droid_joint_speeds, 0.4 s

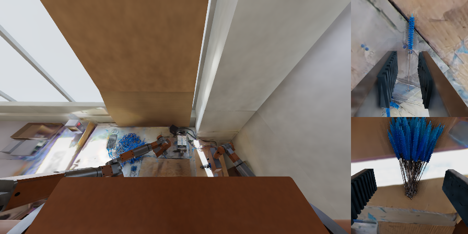R joints 109 -72 -118 -78 25 88 107, 321 -294 77, 0 0 -100, -100 -10 0, 70. L joints -111 -97 151 -57 -16 73 82, 424 118 55, 0 0 -100, -68 73 0, 21. Torso joints 425. Base. Camera 60 0 985, 66 0 -75, 0 -100 -1

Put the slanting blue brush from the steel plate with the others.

[0.00, 0.00, 0.00, 0.00, 0.00, 0.00, 0.00, 0.21, 0.00, 0.00, 0.01, 0.02, 0.00, -0.02, -0.01, 0.75, 0.000, 0.000, 0.000, 0.000]
